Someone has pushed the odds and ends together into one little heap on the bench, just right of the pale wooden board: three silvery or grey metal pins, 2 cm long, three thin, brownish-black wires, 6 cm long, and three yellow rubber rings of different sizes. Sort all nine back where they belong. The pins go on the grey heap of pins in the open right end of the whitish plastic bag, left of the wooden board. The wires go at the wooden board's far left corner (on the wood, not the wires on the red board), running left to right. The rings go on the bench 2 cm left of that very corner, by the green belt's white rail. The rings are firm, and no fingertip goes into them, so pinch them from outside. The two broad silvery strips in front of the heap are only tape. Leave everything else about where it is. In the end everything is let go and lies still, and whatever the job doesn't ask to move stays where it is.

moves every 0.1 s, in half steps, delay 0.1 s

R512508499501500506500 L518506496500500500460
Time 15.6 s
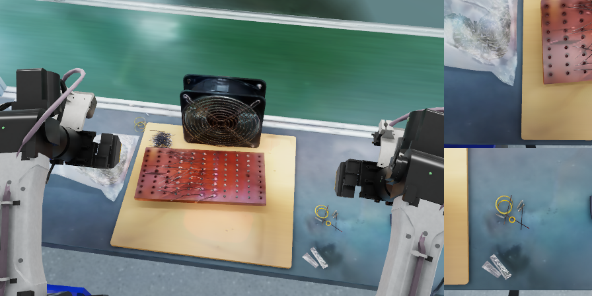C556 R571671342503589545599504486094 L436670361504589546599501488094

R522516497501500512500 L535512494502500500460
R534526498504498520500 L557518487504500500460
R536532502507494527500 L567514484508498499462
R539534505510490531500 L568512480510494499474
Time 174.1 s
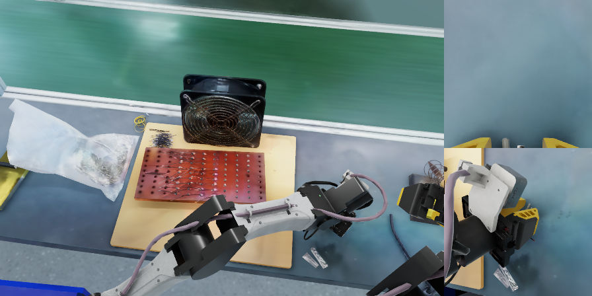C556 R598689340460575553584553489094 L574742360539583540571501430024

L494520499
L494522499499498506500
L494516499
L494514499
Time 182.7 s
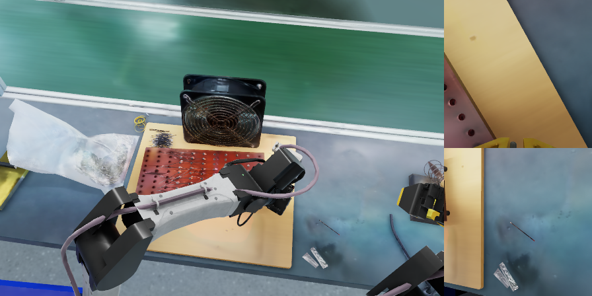C556 R598689340460575553584553489094 L530716365532580550584500445005

L399528518499490510500
L401528518499490510500
L399530514499490510500
L426530507497496510500
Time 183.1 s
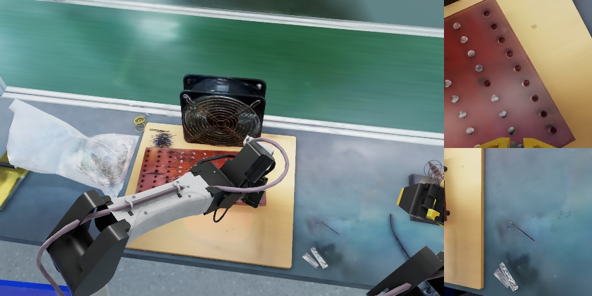C556 R598689340460575553584553489094 L515715369528579554588502453005

L428530505497496508500
L422532506497496508500
L404534508495492509500
L430532503493496509500
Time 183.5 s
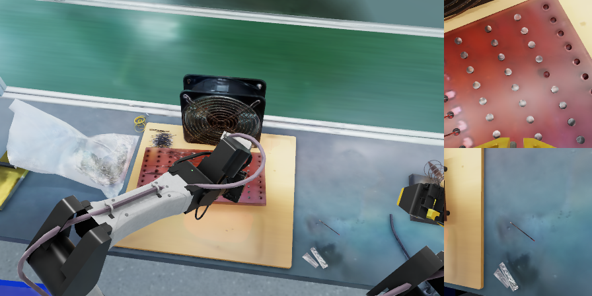C556 R598689340460575553584553489094 L503715373524578558591503459005

L434532502493498507500
L426536503493498507500
L410536505493494507500
L433534498493498507500
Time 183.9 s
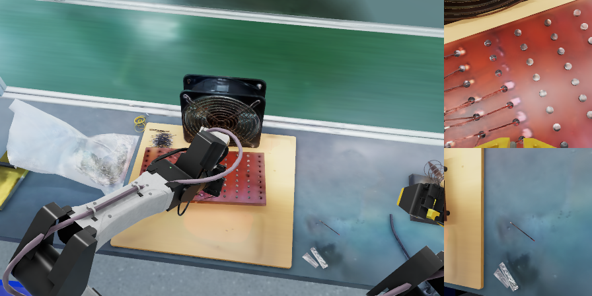C556 R598689340460575553584553489094 L492715377519578560594504465005

L437532498493500507500
L430534501493500505500
L414536505493496505500
L439536497493500505500
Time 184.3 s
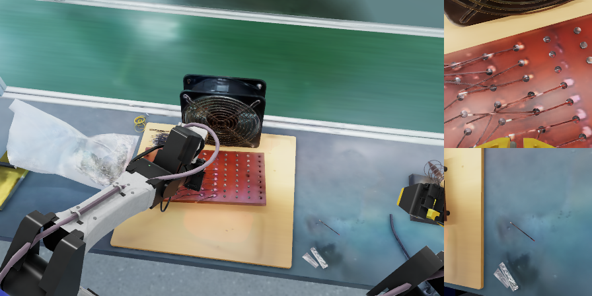C556 R598689340460575553584553489094 L480715380516577562596504471005

L443536495493500505500
L435536498492500503500
L422536502492496503500
L420536502492496503500
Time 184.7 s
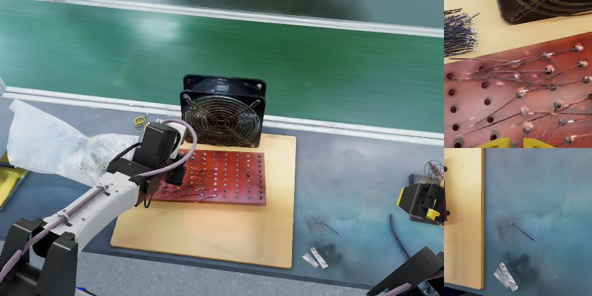C556 R598689340460575553584553489094 L469714383512576564597504476005

L422538502490498503500
L425538499490498503500
L428540503492500503500
L428542503492500501500
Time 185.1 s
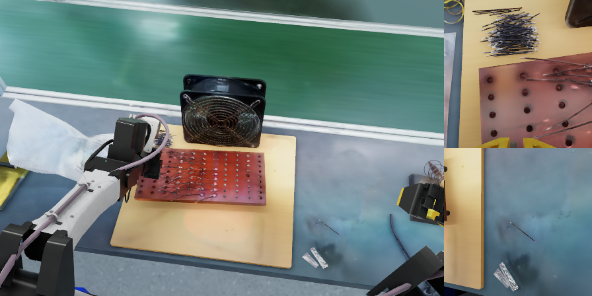C556 R598689340460575553584553489094 L455714387507575566598505484005

L428546503490498501500
L430554505488498499500
L433562508488498499500
L431568511488498499500
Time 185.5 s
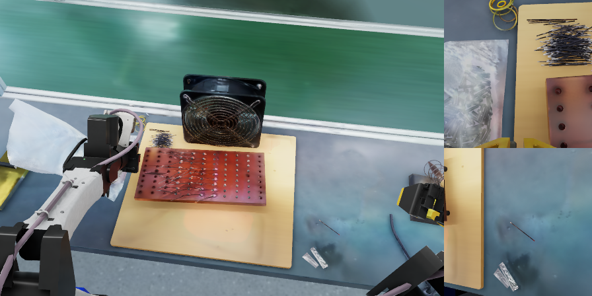C556 R598689340460575553584553489094 L441715391502573569599505491005

L456560503488502499500
L458562503488502497500
L455564510490500497500
L461564507488500497500
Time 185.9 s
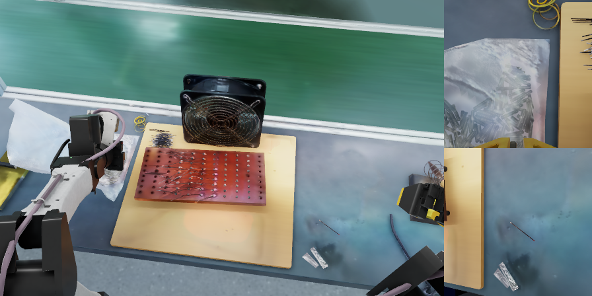C556 R598689340460575553584553489094 L431719394499573569600506496005

L477570497481504496500
L491572495479506495500
L498560496483506496500
L503560492481506496500
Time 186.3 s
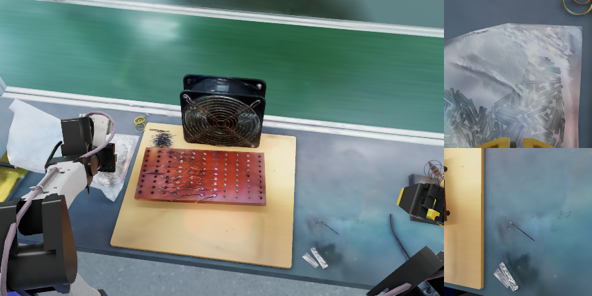C556 R598689340460575553584553489094 L427726395498577564600505497005

L505558489483506496500
L507562489481506494500
L506558487483506494500
L504554487483506496500
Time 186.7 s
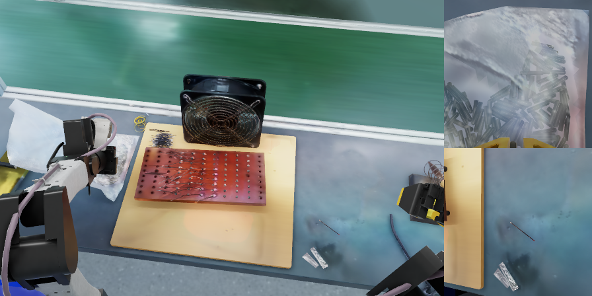C556 R598689340460575553584553489094 L427730394499579561600504496005

L504550487485506496500
L504552487483506496500
L504552487483504496500
L504552485485504496500
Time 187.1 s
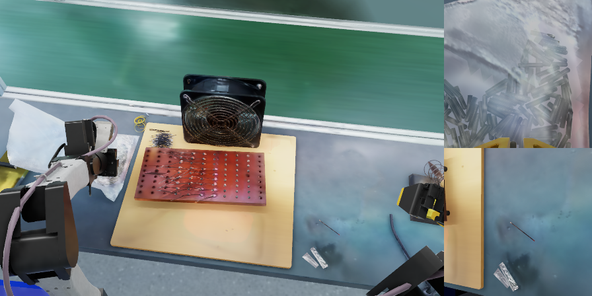C556 R598689340460575553584553489094 L427732394500581559600504496005

L506548485485504496500
L504542485487504496500
L504540487487504496500
L504538487489504495500
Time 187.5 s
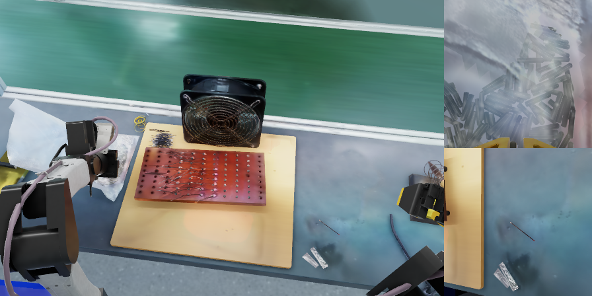C556 R598689340460575553584553489094 L427734394500581558600503495005

L504536487489504495500
L504536487489504495514
L505530489492504497509
L505518491494504499505
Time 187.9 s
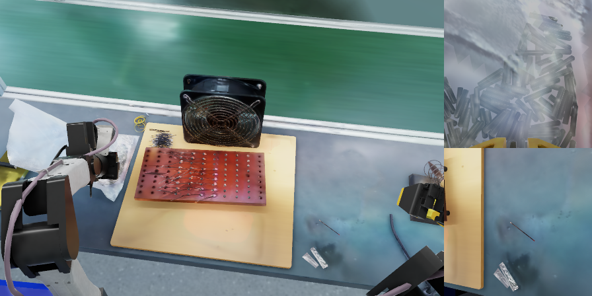C556 R598689340460575553584553489094 L427737393502583555600502495016

L503510492
L501508494
L501506494
L501506494
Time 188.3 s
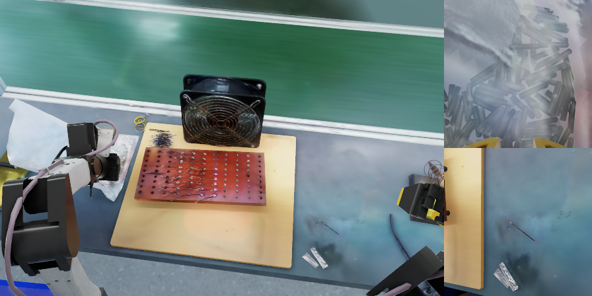C556 R598689340460575553584553489094 L427738393502584555600502493015

L500504496
L500504496
L500504496
L500504498
L500504496
L500504496
L500502496
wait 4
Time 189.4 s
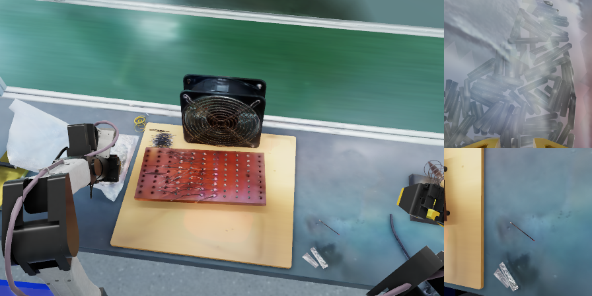C556 R598689340460575553584553489094 L427738392503584554600501493015

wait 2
L499478504506500501500
L499460506512500501500
L499416512525500503500
L500374518537500506500
L526380511534514502500
L552410494524526499500
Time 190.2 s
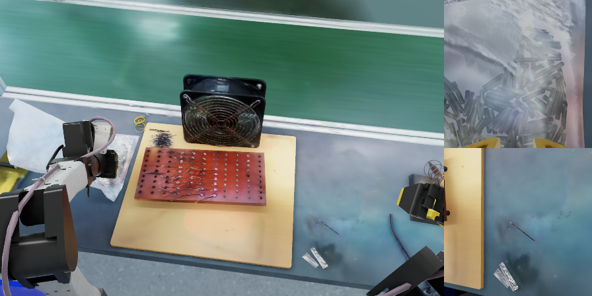C556 R598689340460575553584553489094 L427725394501576565600504493015

L576454479512540499500
L595476470506548497500
L580478478506540497500
L580476480508540497500
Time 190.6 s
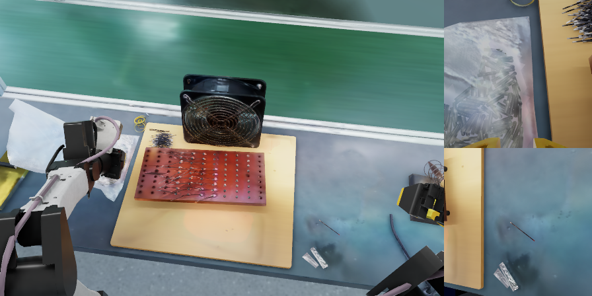C556 R598689340460575553584553489094 L437722389514575564597503475015

L586476477507544495500
L576476479507538495500
L580476478507540495500
L586476475507544495500
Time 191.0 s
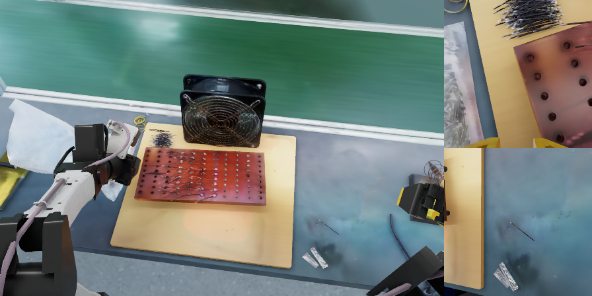C556 R598689340460575553584553489094 L447722386527575561591501459015

L578478478508538497500
L580478478509540495500
L586478475507544495500
L576478477507538495500
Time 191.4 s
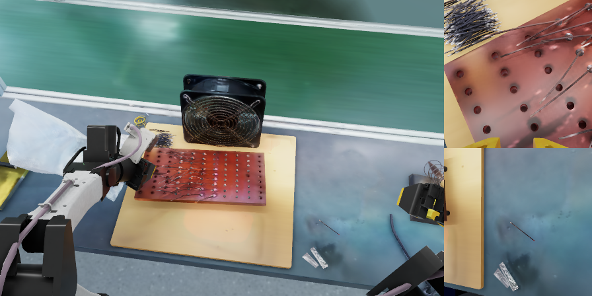C556 R598689340460575553584553489094 L459722382539575554581500442015

L582476478507540495500
L588476479507544493500
L576476483507538493500
L579474488509540493500
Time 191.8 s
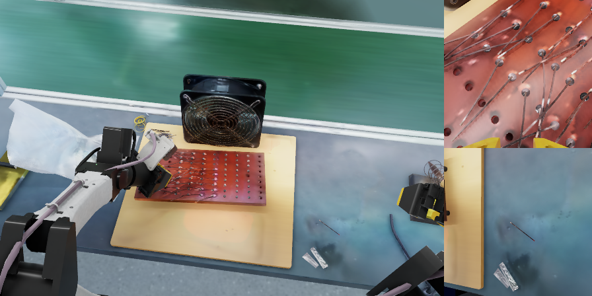C556 R598689340460575553584553489094 L470722377550574545568498427015

L587472489509542493500
L578472492509538493500
L581472490507540493500
L587474487507544493500
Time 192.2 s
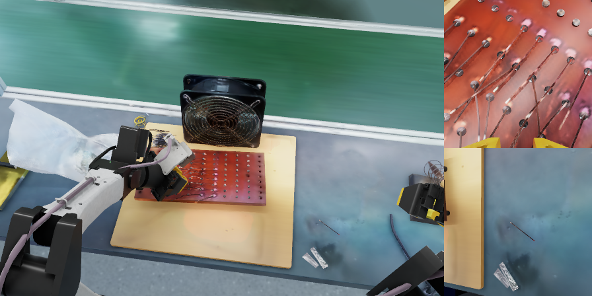C556 R598689340460575553584553489094 L480722374558574535555497416015

L579474490509538493500
L581474488509540491500
L587472485507542491500
L579472490507538491500
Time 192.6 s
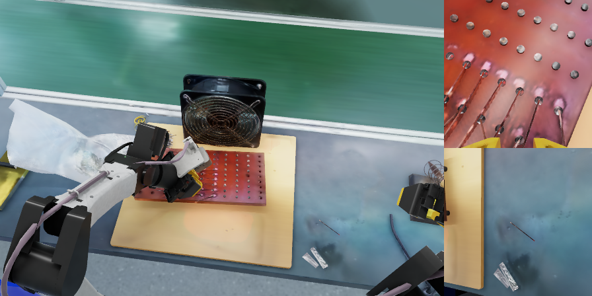C556 R598689340460575553584553489094 L491722371564573523537496407015

L583472486507540489500
L589474483507542489500
L581474486507538489500
L582474482507540489500
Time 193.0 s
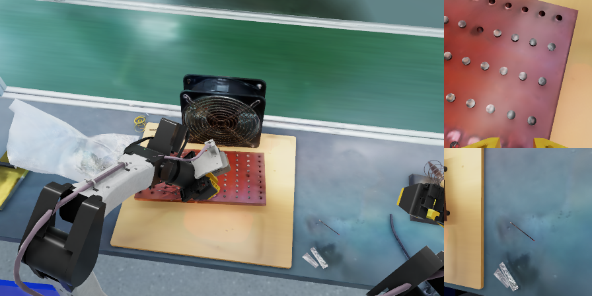C556 R598689340460575553584553489094 L502722367569572510519495402015

L586474481507544489500
L579474484507538489500
L584476482509540489500
L588476479507544489500
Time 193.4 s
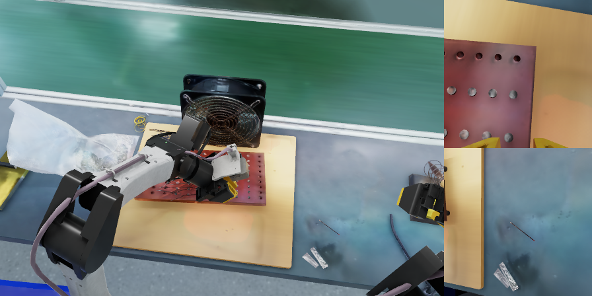C556 R598689340460575553584553489094 L511722364570571497501495400015

L578476482507538489500
L580478482506538487500
L582478482506540487500
L591480483506542485500
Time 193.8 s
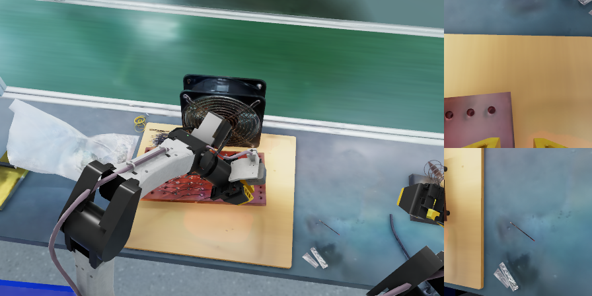C556 R598689340460575553584553489094 L522721362569571484483494402015

L589484483504542485500
L581486486504540485500
L577486490506538485500
L571486491506534485500
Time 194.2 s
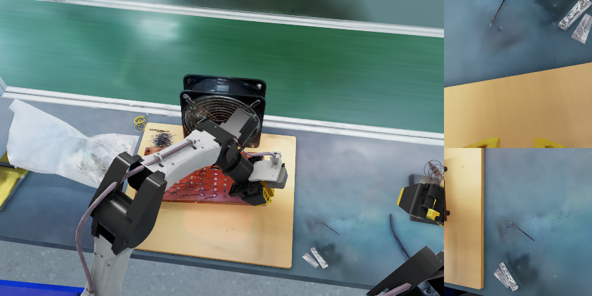C556 R598689340460575553584553489094 L533723360565569470464493407015

L567486492506532485500
L562488492504530485500
L560490493504528487500
L556492495504526487500
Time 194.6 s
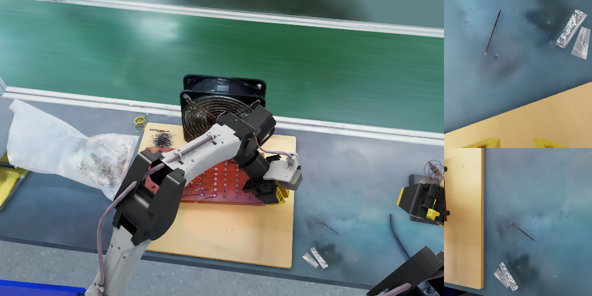C556 R598689340460575553584553489094 L540723360562568462452494413015

L554492493504524487500
L550494494504522485500
L547496492502522486500
L545500490501520488500
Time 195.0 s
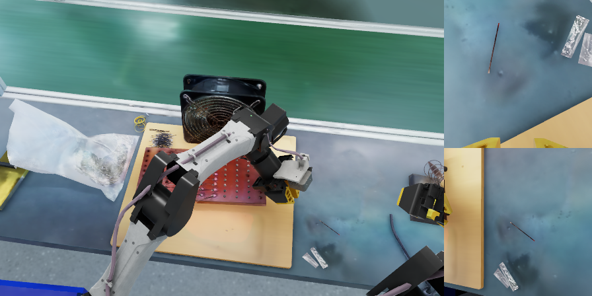C556 R598689340460575553584553489094 L546724360559568456443495418015

L545504490503518488500
L545510486503512488500
L540510485501508490500
L536508485499506492500
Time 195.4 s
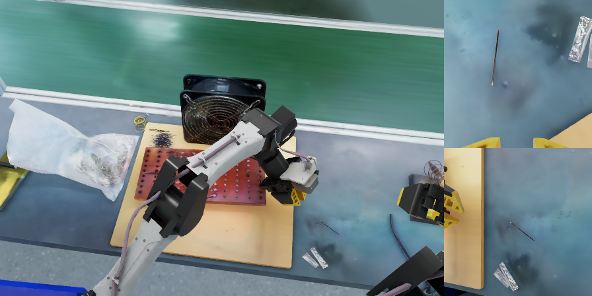C556 R598689340460575553584553489094 L549727359557567453439497421015

L533508488499504492500
L531506488499502492500
L531504488497502492500
L526510483494502497500
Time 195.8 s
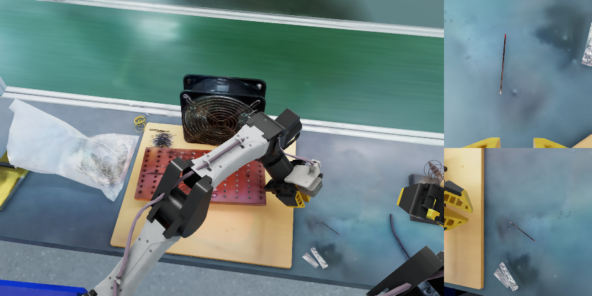C556 R598689340460575553584553489094 L552729360558567454438500422015

L526514483494502497500
L527506487
L525496489497502494500
L521490491497502494500
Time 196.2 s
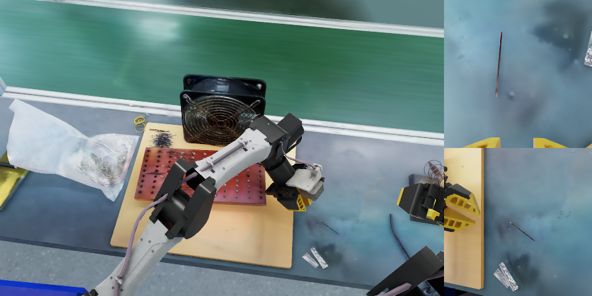C556 R598689340460575553584553489094 L553732359557567453438498422015

L521488491497500494500
L519490490497500494500
L517492488
L515492488
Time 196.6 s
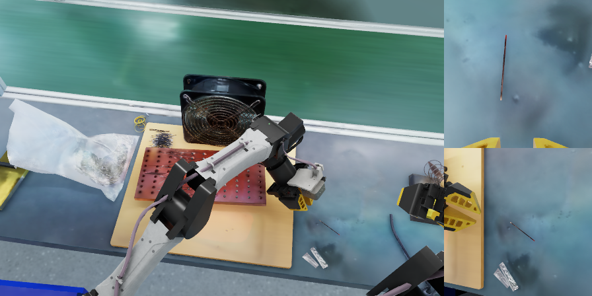C556 R598689340460575553584553489094 L554732358558567453438499422015

L509494493
L506496499
L502498504
L502498504
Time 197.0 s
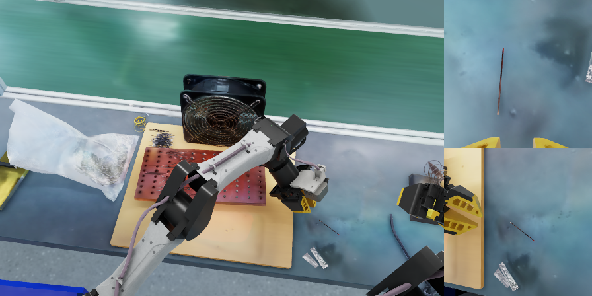C556 R598689340460575553584553489094 L555731357558565452437498422015

hold
hold
hold
hold
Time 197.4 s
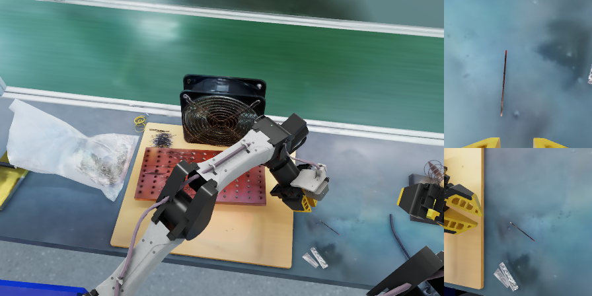C556 R598689340460575553584553489094 L556731357559565452438499422015

hold
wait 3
L513506494502500500500
L529514488504500498500
L545524476504500498500
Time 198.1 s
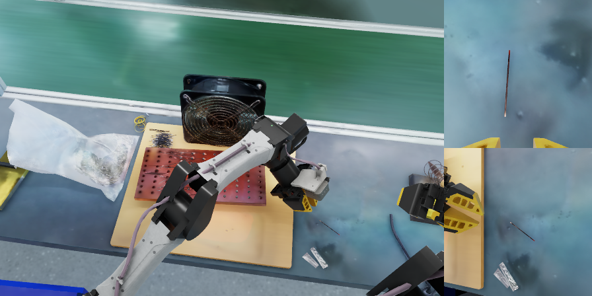C556 R598689340460575553584553489094 L558731358561565453438502422015

L554532463500500500500
L534532466497500504500
L527538471495498507500
L526534481499498506500
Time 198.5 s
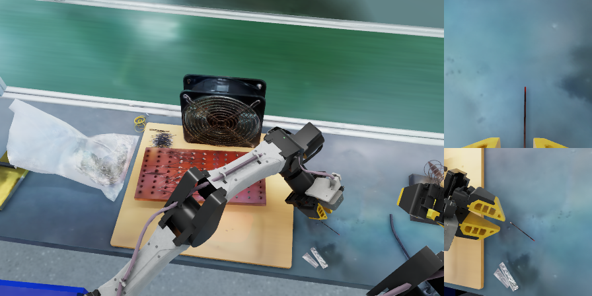C556 R598689340460575553584553489094 L567734353562563454436506423015

L518528486499496506500
L510532487497498508500
L501530492497498508500
L496526497499498508500
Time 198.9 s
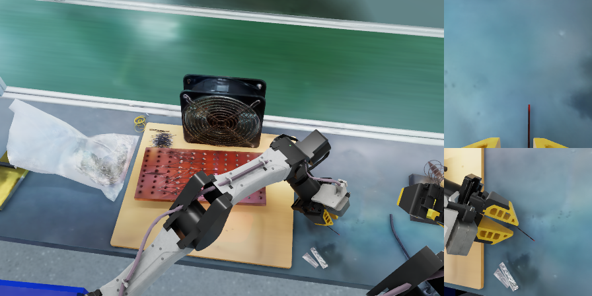C556 R598689340460575553584553489094 L569738352562563453437504423015

L494526497499498508500
L494524497499498508500
L493528495499498508500
L493532495499500508500
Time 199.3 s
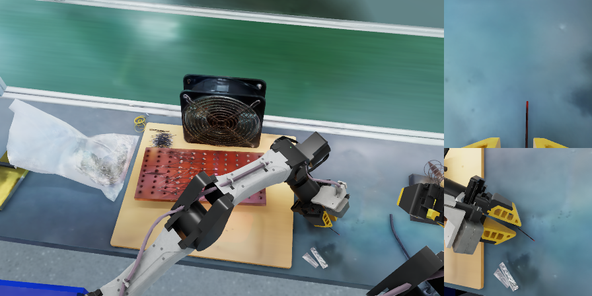C556 R598689340460575553584553489094 L569739352561563453437503422015

L491536495497500510500
L489538493497500510500
L491528495499500508500
L494514497501500506500
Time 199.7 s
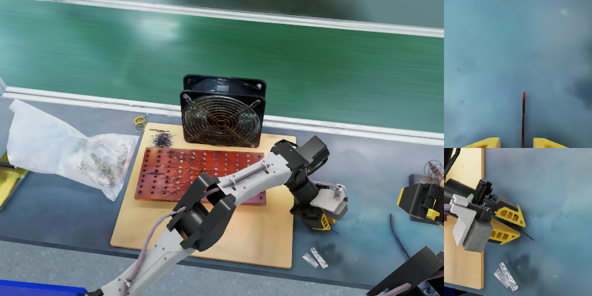C556 R598689340460575553584553489094 L569743351560564452437500422015

L494514497501500506500
L494514497501500506500
L494514497501500506500
L494514497501500506500
L494514497501500506500
L496512497
L496512497
L496512499
L496512499
L496512499
L496512499
L496510499
L496510497
L496510497
L496510497
L496510497
L496510497
L496510497
L496510497
L496510497500500504486
L496508497500500504486
L496508497
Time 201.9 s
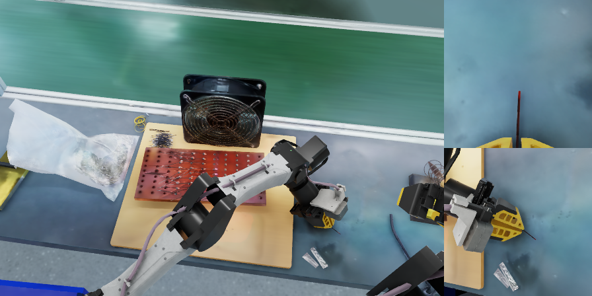C556 R598689340460575553584553489094 L569743351560564452437501422000

L496510497
L496508497
L496508497
L498500498500500502500
L498488500502500500500
L500468500504500498500
L502448502507500493500
L507422505511500489500
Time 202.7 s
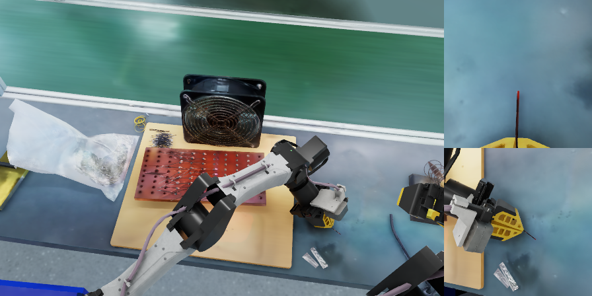C556 R598689340460575553584553489094 L568743351559565452437500422000

L511394511514500482500
L510376515513500476500
L508356519513500472500
L510360517510500470500
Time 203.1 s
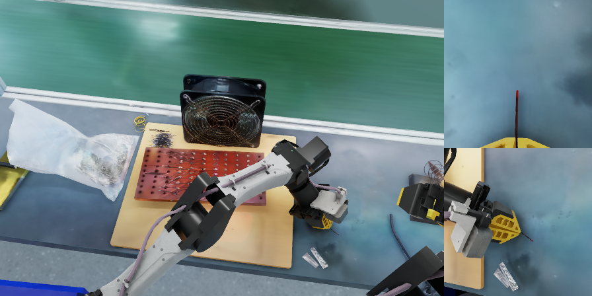C556 R598689340460575553584553489094 L567741351557569455437502422000

L491366521505502475500
L467380526500502482500
L456388532498502482500
L461382545501500476500
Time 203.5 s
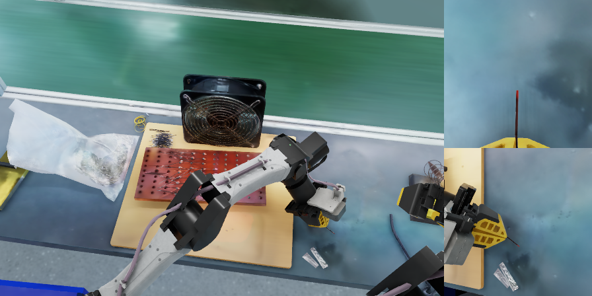C556 R598689340460575553584553489094 L561737350553570453437495422000

L469378542503500473500
L486382530505502471500
L495388525506502469500
L497390523504502469500
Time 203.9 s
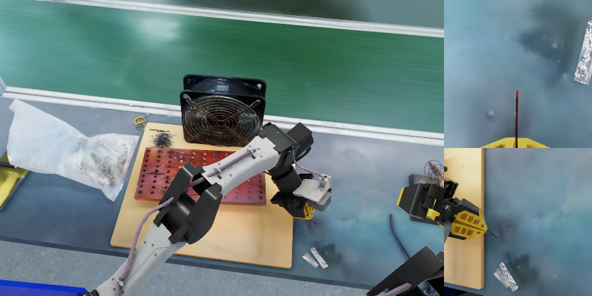C556 R598689340460575553584553489094 L554735353551571452438492422000

L495390523505500471500
L495392525503500471500
L499394522503500471500
L501394524505500471500
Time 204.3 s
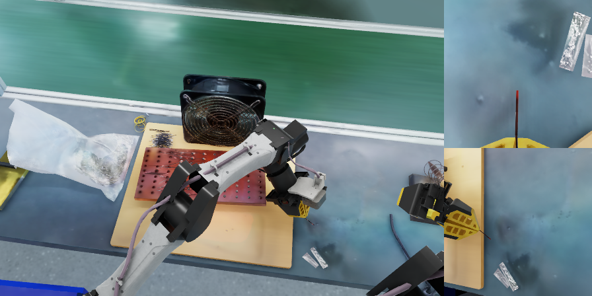C556 R598689340460575553584553489094 L550734353549571449437488423000

L505394528506498469500
L510396529508498467500
L513396527506498467500
L515398522506498469500
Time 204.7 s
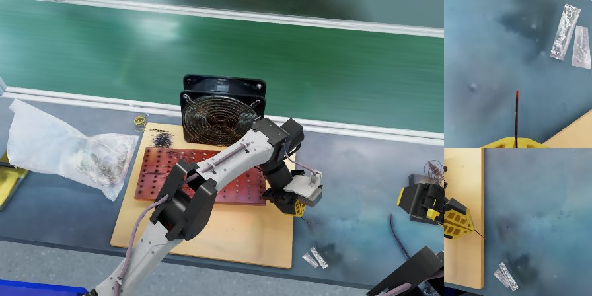C556 R598689340460575553584553489094 L548733354549571449437488423000

L519396520506498469500
L521398522508498467500
L521398522508498467500
L518406518507498471500
